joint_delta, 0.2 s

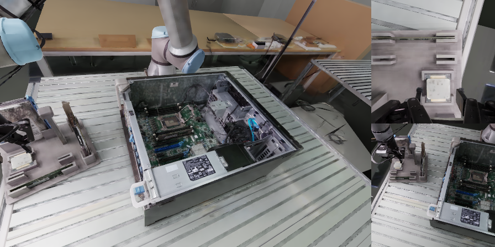R joints 23 -61 96 -126 -90 -261, 366 -526 55, 0 0 -100, 24 -97 0, 54. Camera 727 -264 500, -57 38 -73, 39 91 18

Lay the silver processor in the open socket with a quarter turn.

R501508504489500497501
